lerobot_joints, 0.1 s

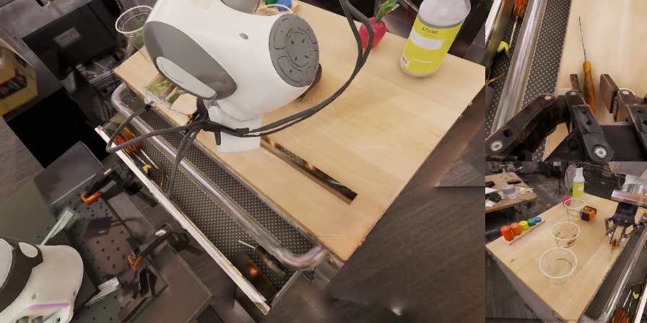R joints -130 -47 109 -129 72 85 13, 430 10 15, -16 68 -71, 98 21 -3, 26. Camera 320 -372 451, 20 46 -86, 71 -68 -20
{"j1.pos": -130.4, "j2.pos": -46.9, "j3.pos": 108.6, "j4.pos": -128.7, "j5.pos": 71.7, "j6.pos": 85.2, "j7.pos": 13.3, "grip.pos": 30}

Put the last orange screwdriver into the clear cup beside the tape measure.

{"j1.pos": -143.6, "j2.pos": -47.6, "j3.pos": 116.8, "j4.pos": -121.6, "j5.pos": 71.3, "j6.pos": 76.0, "j7.pos": 10.0, "grip.pos": 31}
